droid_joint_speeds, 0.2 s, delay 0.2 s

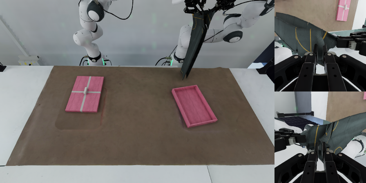R joints 42 21 32 -60 10 122 63, 247 333 542, -6 76 -65, 5 -64 -76, 11. L joints -101 -83 20 -105 24 66 -74, 244 404 549, 6 -63 -78, 7 -77 63, 12. Camera 1056 -56 894, -58 4 -81, 2 100 3

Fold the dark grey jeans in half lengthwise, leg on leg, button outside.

[0.01, 0.00, -0.01, 0.00, 0.00, 0.00, 0.00, 1.00, 0.00, 0.00, 0.00, 0.00, 0.00, 0.00, 0.00, 1.00]
